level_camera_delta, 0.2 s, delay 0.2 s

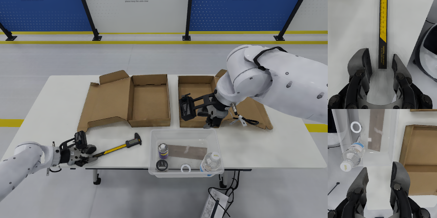R 133 503 306, -22 98 3, -5 -4 100, 41. L -330 743 281, 69 66 30, 40 0 -92, 37. Camera 766, -2 81 58, 100 2 0

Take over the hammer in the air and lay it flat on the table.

R500500500500500500501 L488444495500500500501
